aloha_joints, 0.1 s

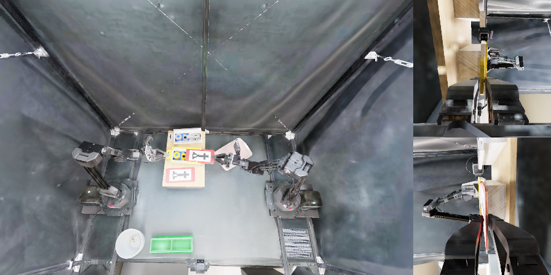R joints -36 15 53 -23 -69 100, 204 -57 141, 27 96 -3, -3 -2 -100, 3. L joints 78 13 60 -102 84 72, 209 199 142, 0 -100 -2, 2 -2 100, 5. Camera -164 1 1135, 44 -2 -90, 1 -100 3
[1.355, 0.228, 1.043, -1.778, 1.460, 1.258, 0.07, -0.631, 0.260, 0.919, -0.409, -1.203, 1.741, 0.04]

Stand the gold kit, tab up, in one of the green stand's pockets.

[1.354, 0.227, 1.043, -1.778, 1.460, 1.259, 0.00, -0.614, 0.275, 0.894, -0.392, -1.193, 1.732, 0.00]
